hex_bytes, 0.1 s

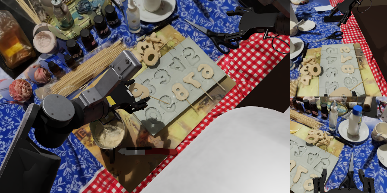R 233 702 422, -73 61 32, 39 -2 92, 70. L -20 684 218, 56 70 44, 61 1 -79, 55. Camera 845, 0 96 29, 100 0 0

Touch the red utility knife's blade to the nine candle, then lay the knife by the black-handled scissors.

7B169E8C184E7DA77700080080080080080080061C
